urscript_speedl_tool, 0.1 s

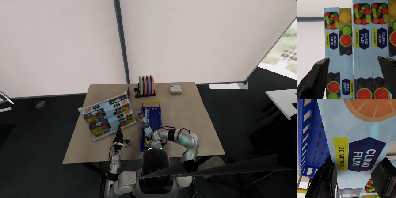R 31 856 343, -13 94 32, -92 1 -39, 37. L -181 860 390, 1 2 100, -1 100 -2, 61. Camera 1020, 1 79 62, 100 -2 0

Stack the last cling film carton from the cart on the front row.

speedl(in_tool([-0.010, 0.049, -0.001, -0.21, 0.00, -0.43]), a=5) # right
rq_move(174) # right
speedl(in_tool([0.094, 0.013, -0.057, 0.00, 0.69, 0.01]), a=5) # left
rq_move(60) # left
